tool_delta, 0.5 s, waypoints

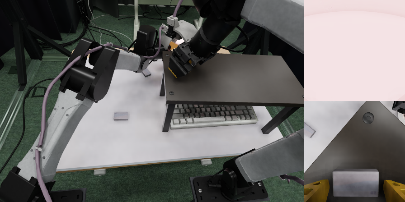R 113 344 393, -24 94 25, 73 0 68, 61. L 145 467 636, 88 15 45, 46 -2 -89, 54. Camera 558, 5 79 61, 100 -6 0

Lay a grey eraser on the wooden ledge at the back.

R461509445498508497489 L500501433499496499501
